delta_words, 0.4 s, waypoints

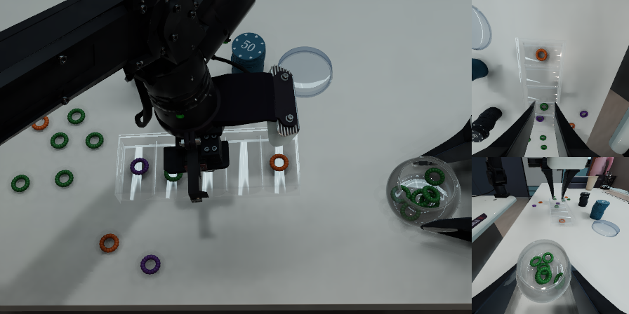R 159 660 286, -94 35 1, 1 0 100, 74. L -74 621 322, 9 100 1, 5 0 -100, 30. Camera 685, -6 89 45, 100 7 0

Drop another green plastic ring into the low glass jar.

R right 0 close 41 L left 34 down 11 away 2 tipnear 1 cw 2 tipleft 5 open 1
